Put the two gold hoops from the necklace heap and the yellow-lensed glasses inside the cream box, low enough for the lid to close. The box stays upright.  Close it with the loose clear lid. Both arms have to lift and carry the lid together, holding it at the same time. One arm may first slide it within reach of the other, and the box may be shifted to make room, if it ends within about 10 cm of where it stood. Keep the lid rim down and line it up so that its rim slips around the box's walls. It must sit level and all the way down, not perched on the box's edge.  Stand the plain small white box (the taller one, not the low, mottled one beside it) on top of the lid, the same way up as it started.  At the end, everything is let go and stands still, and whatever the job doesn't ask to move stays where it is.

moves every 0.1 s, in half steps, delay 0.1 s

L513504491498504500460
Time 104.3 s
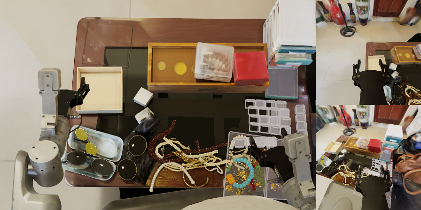C577 R567765295477554581596502527070e601699170 L447768329501556583600499500069e446729195

L525510482496506502460
L551522464490512505460
L572530450486518505479
L592534439483524507491
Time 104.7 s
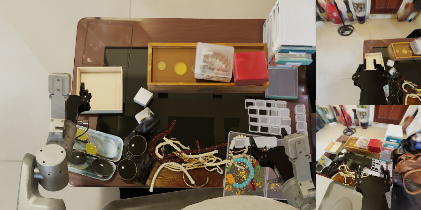C577 R567765295477554581596502527070e601699170 L454770325504559580600501494023e446729193

L599538432483526507500
L605538430483526507500
L605540426481526508500
L607538428481526508500
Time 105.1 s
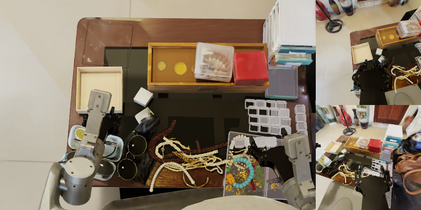C577 R567765295477554581596502527070e601699170 L474777312514569571597505476018e445727189

L605538430483526507500
L605538430483528507500
L605536430483528507500
L605536432483526507500
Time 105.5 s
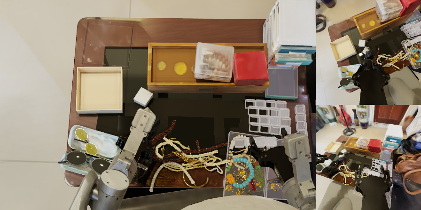C577 R567765295477554581596502527070e601699170 L495785297522579558590506458018e446728189

L607536432483526507500
L605540432483526507500
L603542434483526507500
L594548441483524507500
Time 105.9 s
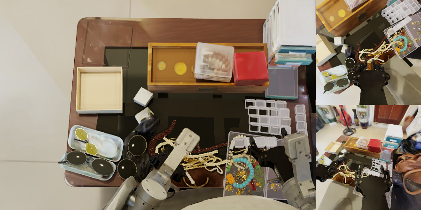C577 R567765295477554581596502527070e601699170 L515793283526587543581505441018e450730193

L586552447484524505500
L567548459486520505500
Re500500500 L533526479492510503500e512506523
L527522484494508502500
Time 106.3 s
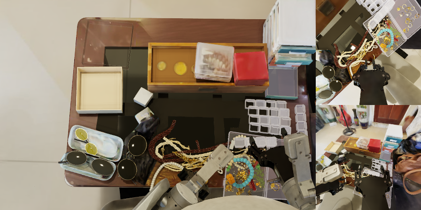C577 R567765295477554581596502527070e601699170 L530803273528591529572501430018e456732199

Re500500500 L515516489498506502500e501502518
L517514489498504502500
Re500500500 L506508496e497502512
L511510491498504500500
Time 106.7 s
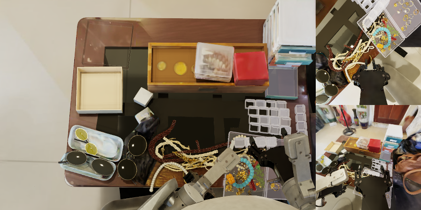C577 R567765295477554581596502527070e601699170 L533806271528592527569500428018e457732202

L506506496
L500504498
hold
hold
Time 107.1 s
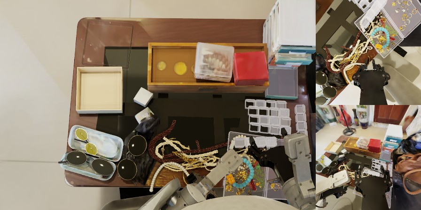C577 R567765295477554581596502527070e601699170 L534806271528592526568500427018e457733204

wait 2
L490500507
L483500515
L464500531
L451498542
L447498546
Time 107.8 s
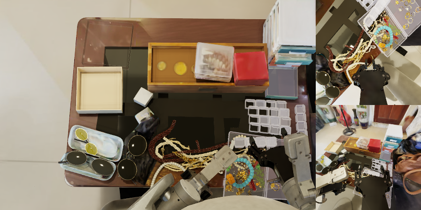C577 R567765295477554581596502527070e601699170 L530807274528593525568499427018e454732206

L453498542
L468498531
L478498522
L491500511
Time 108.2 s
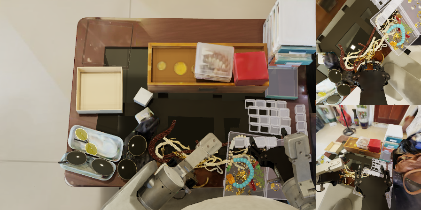C577 R567765295477554581596502527070e601699170 L522807280528593526568500427018e448732210

L494500504
hold
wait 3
L510500493
L519502484500498500500
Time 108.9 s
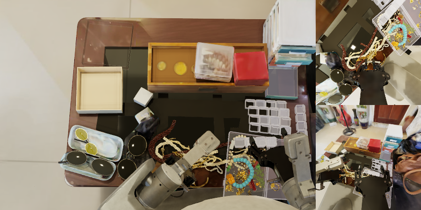C577 R567765295477554581596502527070e601699170 L521807281528593526568500427018e448731210

L538502469498496500500
L553504456498494500500
L555504454
Re500500500 L534504467e521502484
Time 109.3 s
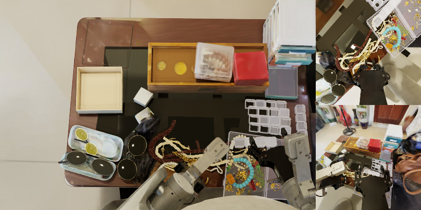C577 R567765295477554581596502527070e601699170 L528807276526593527571501429018e454732206

L528502474500496500500
Re500500500 L517502487e510500495
L521502482
Re500500500 L506502498e497500508
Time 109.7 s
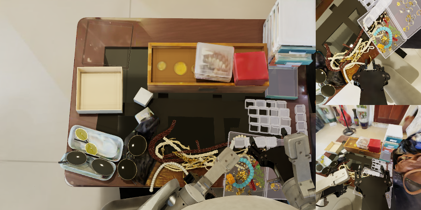C577 R567765295477554581596502527070e601699170 L533807271526593527572500431018e457733203

L510502493
L506500496
L504500496
hold
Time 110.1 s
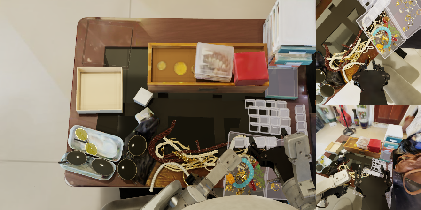C577 R567765295477554581596502527070e601699170 L534808271526593527572500431018e457733204

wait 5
L500506502
L502512502
L500512500
L500510500
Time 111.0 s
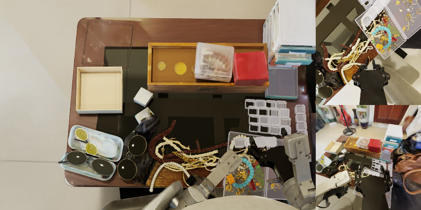C577 R567765295477554581596502527070e601699170 L534809270526593527572500431018e458733204

L500514502
L500512502
L500512502
L500514502
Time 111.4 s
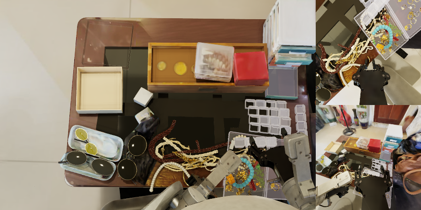C577 R567765295477554581596502527070e601699170 L535811270526593527572500431018e458733204

L498512500e491500515
L498506502e491500515
L494506504
L496508502
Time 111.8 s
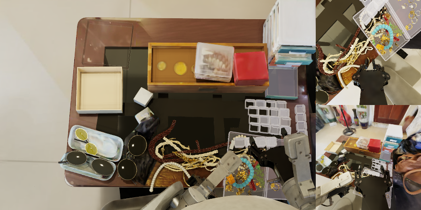C577 R567765295477554581596502527070e601699170 L535813270526593527572500431018e457733206

L498508500
L500500500
L500500500500500500500
hold
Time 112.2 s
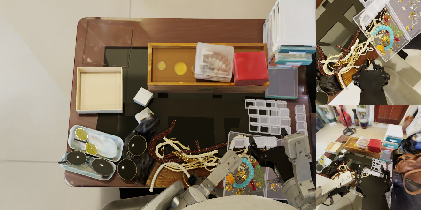C577 R567765295477554581596502527070e601699170 L535813271526592528572500431018e457733206

hold
Re500500500 Le494500506
hold
L496502502
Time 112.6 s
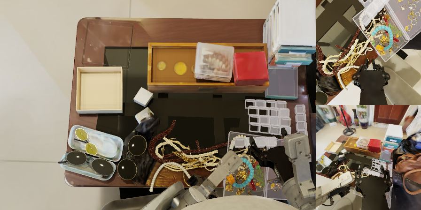C577 R567765295477554581596502527070e601699170 L536813271527592528572500431018e457733207

L498502502
L498502500
L498502500500500500482
L498502500500500500482
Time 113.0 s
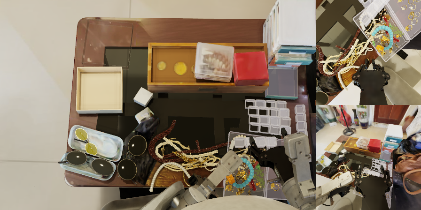C577 R567765295477554581596502527070e601699170 L536813271527592528572500430014e457733207

L496502500500500500490
L496502500
L496502500
hold
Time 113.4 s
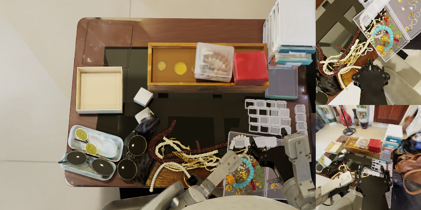C577 R567765295477554581596502527070e601699170 L536813271527592528572500431004e457733207

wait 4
L500486498
L500472500
L504442502
L502422502
Re500500500 L504446502e496500500
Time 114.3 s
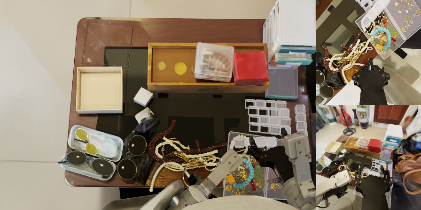C577 R567765295477554581596502527070e601699170 L535806271526592528572501430004e456733206

L498458506
Re500500500 L495474508e491500511
L495462512
L472464530
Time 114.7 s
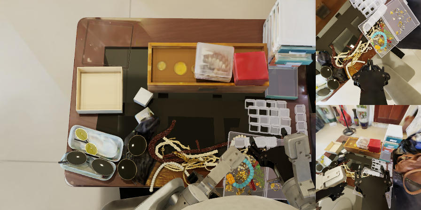C577 R567765295477554581596502527070e601699170 L534798271527592527572500430004e453732207

L454464550
L424480578
L411488589
L405494596e418460579
